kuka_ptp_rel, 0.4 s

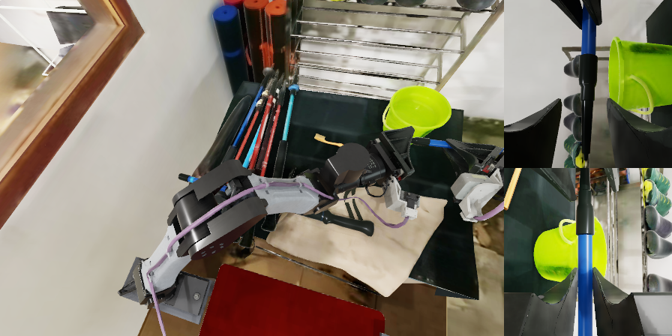R joints -12 95 51 10 -65 -101, 432 -262 154, 54 81 -24, 42 -1 91, 14. L joints -49 134 83 51 7 91, 436 -175 157, 55 -83 0, 2 1 -100, 45. Camera 84 22 644, 39 22 -89, 26 -96 -13

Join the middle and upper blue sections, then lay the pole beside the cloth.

R: GRIP(0.0)
L: PTP_REL {A1 -2.06, A2 3.48, A3 6.82, A4 -3.32, A5 -2.08, A6 -0.03}
L: GRIP(45.9)
